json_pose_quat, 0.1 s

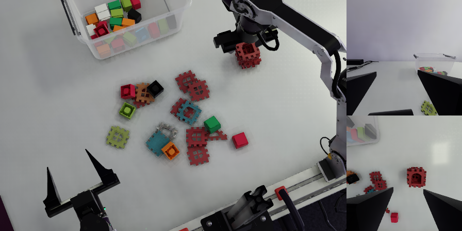R 349 -187 128, 1 0 -100, -11 -99 0, 63. L 239 304 196, 100 5 -7, 5 -100 -2, 88. Camera -57 186 1381, 24 -11 -96, -41 -91 0
{"right": {"position": [0.349, -0.187, 0.128], "rotation": [0.001, -0.998, 0.055, -0.003], "gripper": 0.063}, "left": {"position": [0.239, 0.304, 0.196], "rotation": [0.022, -0.731, -0.012, -0.682], "gripper": 0.088}}

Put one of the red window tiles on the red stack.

{"right": {"position": [0.347, -0.156, 0.113], "rotation": [0.009, -0.999, 0.047, -0.020], "gripper": 0.064}}
